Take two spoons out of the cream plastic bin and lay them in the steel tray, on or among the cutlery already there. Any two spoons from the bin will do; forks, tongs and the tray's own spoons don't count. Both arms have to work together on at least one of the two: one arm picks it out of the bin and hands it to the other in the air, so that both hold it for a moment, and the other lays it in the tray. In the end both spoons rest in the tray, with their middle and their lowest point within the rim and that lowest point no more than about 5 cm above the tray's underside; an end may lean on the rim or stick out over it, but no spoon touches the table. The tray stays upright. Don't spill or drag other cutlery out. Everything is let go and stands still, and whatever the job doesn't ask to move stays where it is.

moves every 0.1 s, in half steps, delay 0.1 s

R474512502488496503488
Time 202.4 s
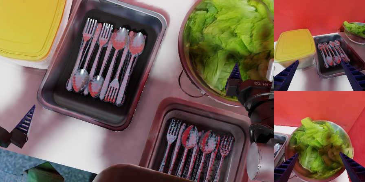C578 R569722315506556582600503491104e555719211 L431725299548528583587498450104e384662190

R448522503478492505488
R432522508476492505481e531486554
R432526506474492504487e537482556
R458516504482492499493
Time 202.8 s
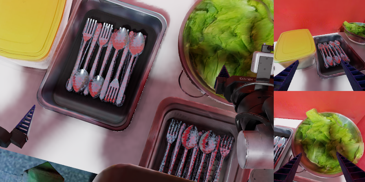C578 R559727315500568573600506494084e558718218 L431725299548528583587498450104e384662190

R454516503482496501487
R444526495476498501488e513480551
R448516499482494501493e526480539
R458518494482496495487
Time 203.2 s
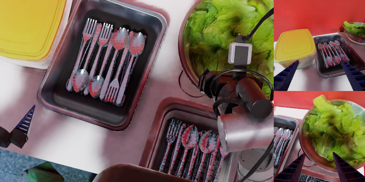C578 R549731315497578562600506496070e561714228 L431725299548528583587498450104e384662190

R445526489476500497487
R451520493482498499493e551462545
R469520486481498491487
R450528473476502493488
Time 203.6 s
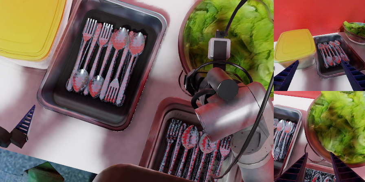C578 R539736313498587550600505495055e568708237 L431725299548528583587498450104e384662190

R469518484486500493493
R476518473485502491500
R469524454477508489500e522430561
R480514471483502491500e515442549
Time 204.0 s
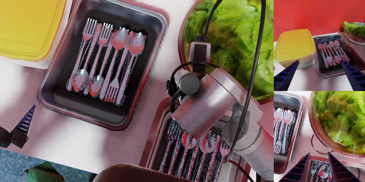C578 R531741306503593537600500491046e574698246 L431725299548528583587498450104e384662190

R492512466487504491500
R493518442483512489500
R491516448487508491500e504464526
R501514454489506491500
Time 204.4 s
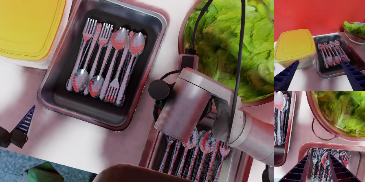C578 R528744297511596525599493486046e575689254 L431725299548528583587498450104e384662190

R500518440488510493500
R500518438488510493500
R502520440490508493500e503480512
R502522440490510493500e502488508
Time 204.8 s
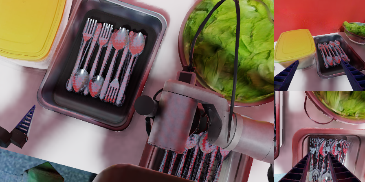C578 R528748285517597515597486479046e575685256 L431725299548528583587498450104e384662190

R503522444492508494500
R502514464494504496500
R500514468494504498500
R498514468496506498500e505478512
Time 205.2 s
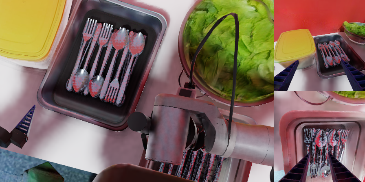C578 R529751275521597509595482475046e576684257 L431725299548528583587498450104e384662190

R500514468e507470516
R505506482498502498500
R503506482
R501506484e501478512
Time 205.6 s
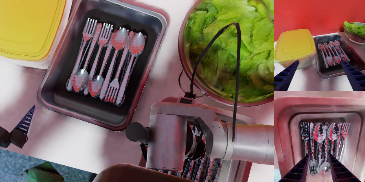C578 R529754270522597506594481472046e576681258 L431725299548528583587498450104e384662190

R501508484498502498500e501468516
R504504492
R501504490498502498500
R499504488e499476512
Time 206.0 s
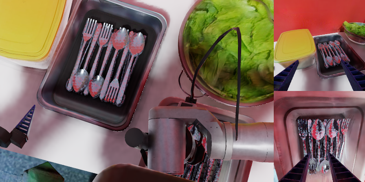C578 R529755267523597505593479471046e576678260 L431725299548528583587498450104e384662190

R499504490e499474512
hold
hold
hold
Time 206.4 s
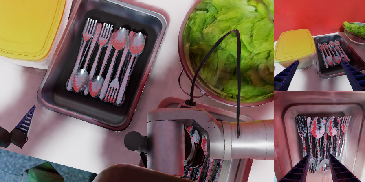C578 R529755266523597504593479471046e576675262 L431725299548528583587498450104e384662190

hold
R504520504498502500472
R506542506498502502472
R510550503500502500484
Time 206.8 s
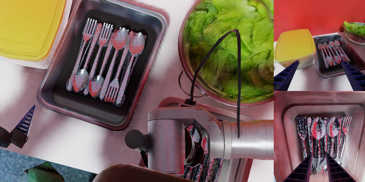C578 R529758267522597504593480470027e576676261 L431725299548528583587498450104e384662190

R512546499e498502500
R508538500e498498502
R508528504
R504520502
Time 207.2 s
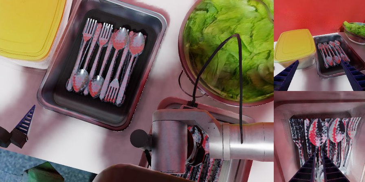C578 R531766267523597504593479470019e576677260 L431725299548528583587498450104e384662190

R502514498
R500508498498500500481
R498504498498500500481
R498502498500500500488
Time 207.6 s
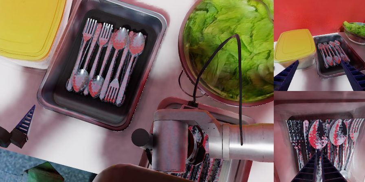C578 R532769268523597503593479470013e576678260 L431725299548528583587498450104e384662190

R498502498500500500488
R498502498500500500488
R496496498
R494488500
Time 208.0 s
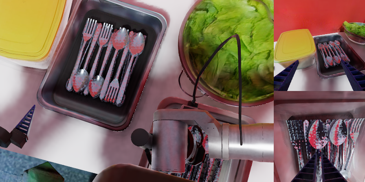C578 R531769267523597503593479470013e576678260 L431725299548528583587498450104e384662190

R490464503
R484442507
R488460509
R496486506e500482508
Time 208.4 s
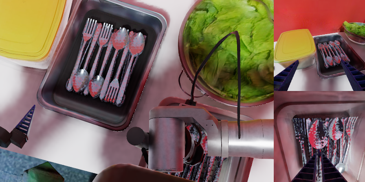C578 R529762267523597503593479470013e575675262 L431725299548528583587498450104e384662190

Re500486504
R502498504
hold
hold
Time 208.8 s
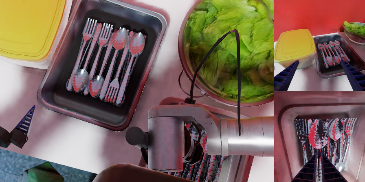C578 R529761268523597503593479470013e575673263 L431725299548528583587498450104e384662190

R489476511500506502490 L520506501500506504460
R473452520500512504490 L540514502500512508460
R462442534502516506490 L554514503501516510460
R460446536500518504490 L554516503499516510470
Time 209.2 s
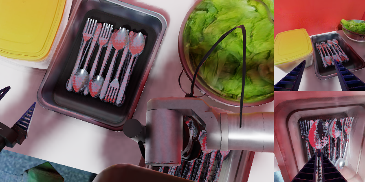C578 R526755270521598501591481464013e574671264 L436727299551530580584502446064e383663192

R474466528502512502490e479462519 L538508502500512506482
R472474536504512504490e479460519 L536508502500512506494
R467470546502518504490 L544514501500514508500
R467472544502518504490 L542510502500512508500
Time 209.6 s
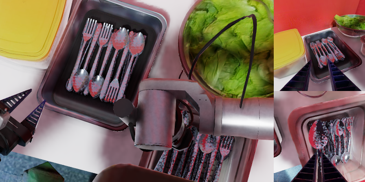C578 R520747277519598500587483454013e569665268 L444729300557534575578506438040e380666197

R467480546504518504490 L542510502500512508500
R463484552504520504490 L546512501500514508500
R463484552504520506490 L544512501500514508500
R463490552506520506490e467482512 L542512502500514508500
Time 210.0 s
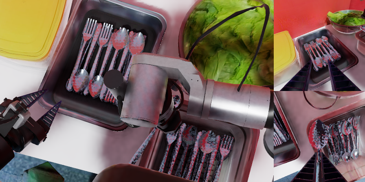C578 R513743286516599500581487443013e563662270 L453732300561537570572511432040e377670204

R459492558506522506490e459484512 L544512501502514508500
R463492558506520504490 L544510501502512508500
R463496558504522504490 L544510501500512508500
R463498558506522506490 L542510502500514508500
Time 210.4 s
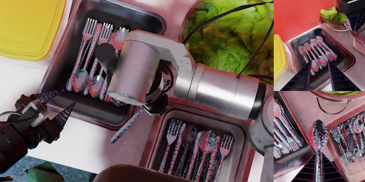C578 R505742298513599501572492431013e556660272 L461735300564541565565515426040e376674211

R467498552506520506490 L536508500500512506500
R478498535504514502490 L524506501500508504500
R482498529504510502490 L520504499500506504500
R482498529504510502490 L518504499500506504500
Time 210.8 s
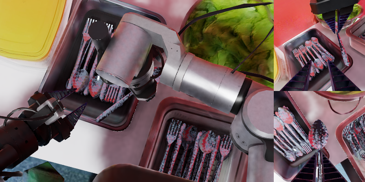C578 R500742306511599503563496422013e549661273 L468737300567544560559518421040e375677219

R484500527504510502490 L518504499500506502500
R485500521502508502490 L514504501500504502500
R489498519502506502490 L512504501500504504500
R489498515 L510502499
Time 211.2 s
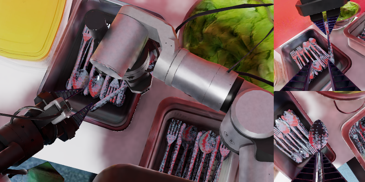C578 R497742311510599504558498418013e544661273 L471738300568545558556519419040e375679222

R491498511502504502490 L508502500
R491500511 L506502500500502502500
R493500510502504502490 L506502500
R491498511e490488501 L508502500502504502500
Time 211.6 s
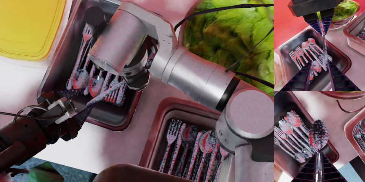C578 R496742313509599505556499417013e542661273 L472738300568546557555520419040e375680224

R493498510e490486501 L508502500
R496498508
hold
hold
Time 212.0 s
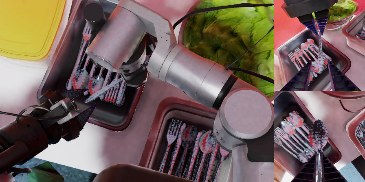C578 R495742315509599505555500416013e541659273 L473738300569546556553521418040e375680225

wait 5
L513508511498500500493
L527516520498500500493
L533516524500500498489
L533518522500500498492
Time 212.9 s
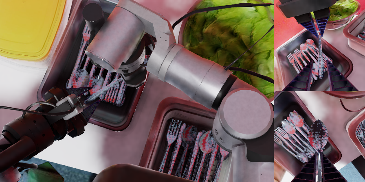C578 R494742315509599505555500416013e541659273 L477740303569546556553521418033e377684229

L525514517500500500491
L517508511500500500495
L508504506500500500495
L504504504
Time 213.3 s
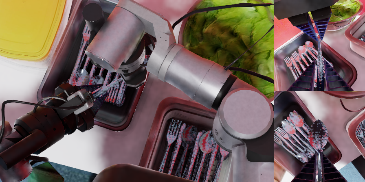C578 R494742315509599505555500416013e541659273 L481743306569546556553521418022e380690232

L502502502498500500478
L502502500498500500479
L500500500500500500489
L500500500500500500489
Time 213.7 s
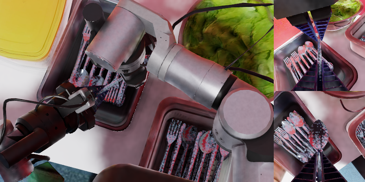C578 R494742315509599506555500416013e541659273 L482743306569546556553520418012e380690233

L500500500500500500489
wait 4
R500500500500502500514
R500500500500502500512
R500500500500500500509
hold
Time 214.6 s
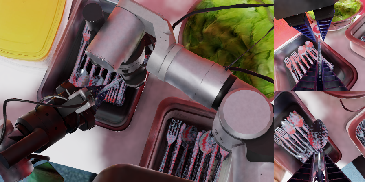C578 R494742315509599505554500416023e541659273 L482743306569546556553520418012e380690233

hold
hold
R500480498500500500522
R498462498500500500522
R505462488500496500512 L494504504498496498490
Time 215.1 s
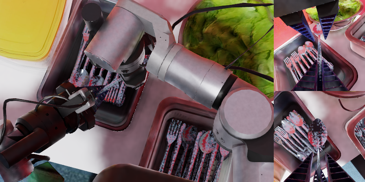C578 R494739314509599505555500416038e541658273 L482743306569546556553520418012e380690233

R516474473500492498500e530474502 L491508511498492498490
R528490458498486496500e542480502 L485512519498488496490
R535500452498482494500 L481516523496484496490
R539510442496480494500 L477518523496484496490
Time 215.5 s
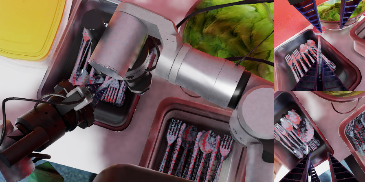C578 R498735308510599505561498420044e547654274 L480745309566546559558518421012e382692231

R540516438494480492500 L477520523496484496490
R531514454496486494500 L483516519496488498490
R531516456498486496500 L483514519496488498490
R539520450498484496500 L481518523496486496490
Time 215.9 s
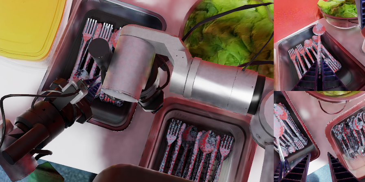C578 R504737297513599504570493429044e555654273 L476749313561547564566514426012e384696228

R537522446496484494500 L481518521496486496490
R535522446496482494500 L481520521496484496490
R537524444496482496500 L479522521496484496490
R539526442496482496500e537522488 L479526519496484496490
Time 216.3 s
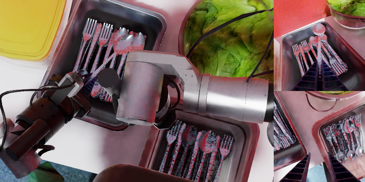C578 R512741287516599503578489438044e562655271 L472752317556547569574510433012e388700225

R539528442496482496500e533526488 L479526521496484496490
R537528440496482496500 L481528519496484496490
R539530442496482494500 L481528521496484496490
R535530442496482496500 L485530519496486496490
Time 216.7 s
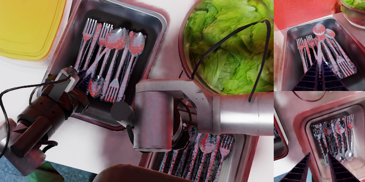C578 R519746275519598504585485449044e569658269 L468758321549548573581506442012e393704222

R533530444496482496500 L485530519496486496490
R531528448496484496500 L489528517496486496490
R520520465498490498500 L493518512498492498490
R516516471498492498500 L494516508498494498490
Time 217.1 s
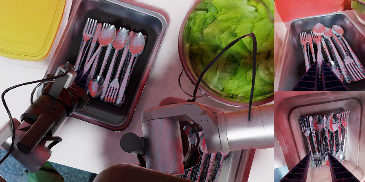C578 R525752265521598504590482460044e572661267 L466764324543549576586503449012e398708221

R514516473498492498500 L494518508498492498490
R515514475498494498500 L496516508498494498490
R513512481498494500500 L496512506500494498490
R511510483e510514491 L498510506
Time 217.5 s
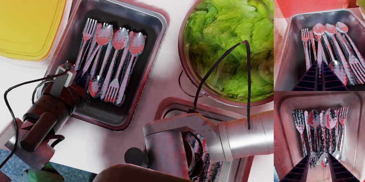C578 R528754260522597504592481465044e574663266 L465768325540550577588501453012e401710220

R509508485498496498500 L498510504498496500490
R505506488 L496508504
R506506492 L500502504
R505506490500498500500 L498504504500498498490
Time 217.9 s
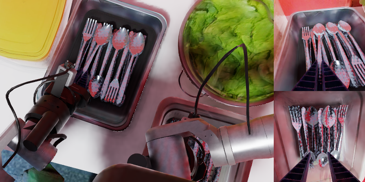C578 R529756258522597504593480468044e575664266 L464770326538551577589501455012e403711220

R505506490 L498504504
R508506492500498500500 L498504504500496498490
R506504494
R502504496
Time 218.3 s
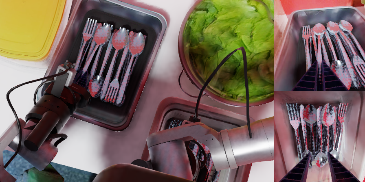C578 R530756257522597505593480469044e575665265 L464771326538551577590500456012e404711220

hold
hold
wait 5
R508518502498498498474 L500500500500500500519
R514538501498498498474 L500500500500500500519
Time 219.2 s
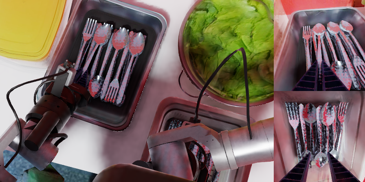C578 R531757256523597504593480470039e576665265 L464771326538551578590500457013e404711220

R516544499498500500484 L498488494500500500514
R514540499 L495474490
R512532501 L482460475500504500500
R508526500 L472452464502506500500
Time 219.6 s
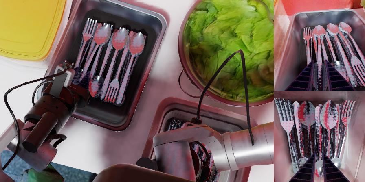C578 R533766257522597504593480470019e577669263 L463767325538551577590499456029e403710218

R504514500e505522490 L478468473
R502508498e505520490 L477470475502506498509
R500506500 L464460468504510498509
R502504502 L464468470502508500505
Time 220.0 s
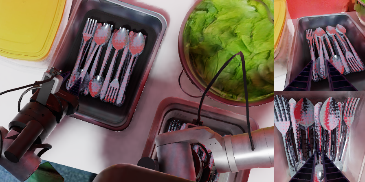C578 R534769256522597503593480470018e578673262 L458760319541549577588500453035e394702214

R502500502500500498482 L468466474502510498507
R502500500500500498482 L462458474504514498507
R500500500500500500488 L471472482504510500500
R498494502500500500488 L481474489502508500505
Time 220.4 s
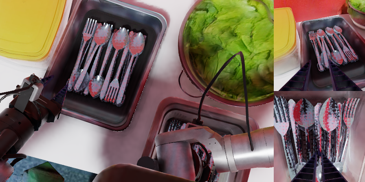C578 R534769257523597503593479470013e577673262 L450753314547547574584500446044e383689213

R496490502500500500488 L485466491502508498505
R494490502e502506498 L484466493502508498500
R490468505e502496500 L490464493502506498500
R486446503 L492454494502506500500
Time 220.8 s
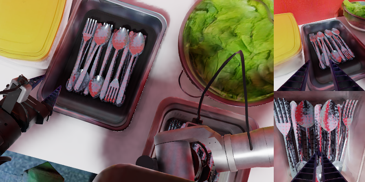C578 R534767257523597503593479470013e577673262 L447746312552545573582500442048e378681213

R490460507 L498468494
R496488506 L502490496
hold
hold
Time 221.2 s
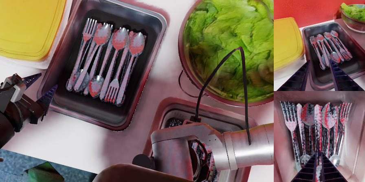C578 R532761257523597503593479470013e577670263 L446741312553545572580500441049e376676214

hold
R479474515502500504490
R458450531505500510490
R441440550509498514490
R439442554509498516490
R445454555507500514490
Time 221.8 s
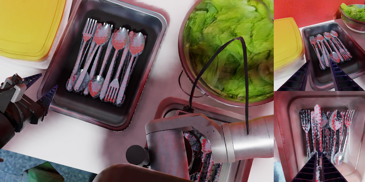C578 R524752264516598506594486470013e575666265 L446741311553545572580500440049e376676214

R453466555505500512490
R459474552505500512490
R459480556505502512490
R459486558505502512490
